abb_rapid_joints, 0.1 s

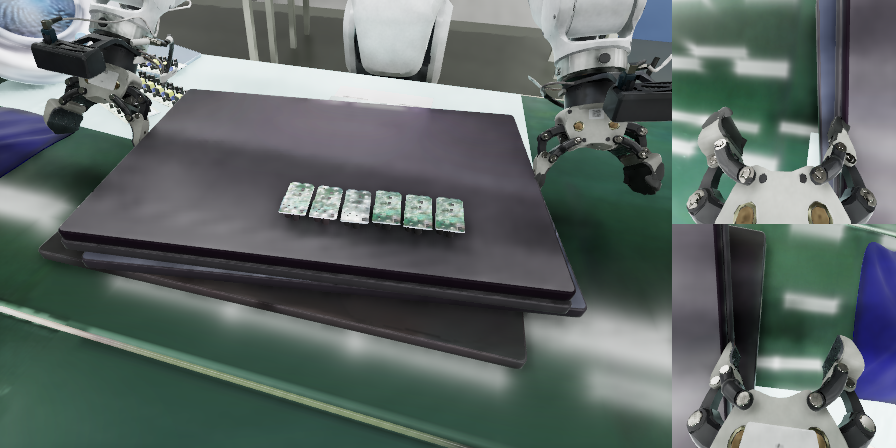R joints -64 -69 78 -78 -76 2 51, 568 -313 47, 67 -4 -74, 9 -99 14, 119. L joints 81 -88 -98 -93 94 -2 -51, 485 358 43, 65 19 -74, 13 -98 -14, 118. Camera 955 150 364, -70 -19 -68, -27 96 1
T_ROB_R: MoveAbsJ [-64.4,-69.0,77.7,-78.4,-75.7,2.4,50.6], vmax, fine, tool0;
T_ROB_R: g_MoveTo 118.6;
T_ROB_L: MoveAbsJ [80.9,-88.3,-98.1,-92.6,94.4,-1.7,-51.4], vmax, fine, tool0;
T_ROB_L: g_MoveTo 118.2;

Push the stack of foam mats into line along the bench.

T_ROB_R: MoveAbsJ [-62.7,-70.1,76.3,-76.7,-75.6,1.0,50.0], vmax, fine, tool0;
T_ROB_R: g_MoveTo 120.2;
T_ROB_L: MoveAbsJ [81.7,-88.8,-98.3,-93.5,93.9,-1.8,-51.9], vmax, fine, tool0;
T_ROB_L: g_MoveTo 120.2;
